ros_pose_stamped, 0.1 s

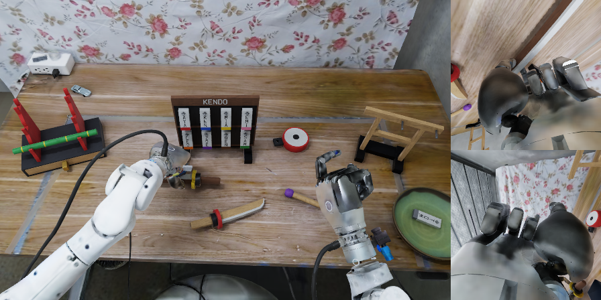R 436 -289 256, 92 -32 -22, -38 -66 -65, 35, tips 30 -136 246, 30 -181 245, 29 -143 144, 51 -138 138, 63 -148 117. L 514 88 44, -1 5 -100, 100 -3 -1, 10, tips -38 159 225, -39 181 226, -14 157 133, 6 160 130, 24 168 117. Camera 32 -28 877, 57 0 -82, -1 -100 0
right_pose: {position: {x: 0.4358, y: -0.2891, z: 0.2557}, orientation: {x: -0.673, y: 0.395, z: -0.613, w: 0.125}}
right_gripper: {position: 0.0347}
right_thumb: {thumb_x: 0.0295, thumb_y: -0.1363, thumb_z: 0.2465}
right_index: {index_x: 0.0295, index_y: -0.1807, index_z: 0.2453}
right_middle: {middle_x: 0.0286, middle_y: -0.1428, middle_z: 0.1444}
right_ring: {ring_x: 0.0508, ring_y: -0.1385, ring_z: 0.1377}
right_little: {little_x: 0.0633, little_y: -0.1482, little_z: 0.1170}
left_pose: {position: {x: 0.5144, y: 0.0880, z: 0.0443}, orientation: {x: -0.718, y: -0.696, z: -0.016, w: 0.022}}
left_gripper: {position: 0.0096}
left_thumb: {thumb_x: -0.0383, thumb_y: 0.1595, thumb_z: 0.2248}
left_index: {index_x: -0.0392, index_y: 0.1808, index_z: 0.2262}
left_middle: {middle_x: -0.0141, middle_y: 0.1575, middle_z: 0.1331}
left_ring: {ring_x: 0.0055, ring_y: 0.1599, ring_z: 0.1303}
left_little: {little_x: 0.0235, little_y: 0.1682, little_z: 0.1168}

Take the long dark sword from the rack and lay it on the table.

right_pose: {position: {x: 0.4359, y: -0.2890, z: 0.2555}, orientation: {x: -0.673, y: 0.395, z: -0.613, w: 0.125}}
right_gripper: {position: 0.0367}
right_thumb: {thumb_x: 0.0297, thumb_y: -0.1368, thumb_z: 0.2463}
right_index: {index_x: 0.0297, index_y: -0.1803, index_z: 0.2451}
right_little: {little_x: 0.0633, little_y: -0.1483, little_z: 0.1170}
left_pose: {position: {x: 0.5137, y: 0.0869, z: 0.0352}, orientation: {x: -0.718, y: -0.695, z: -0.014, w: 0.022}}
left_gripper: {position: 0.0000}
left_thumb: {thumb_x: -0.0386, thumb_y: 0.1587, thumb_z: 0.2252}
left_index: {index_x: -0.0391, index_y: 0.1803, index_z: 0.2261}
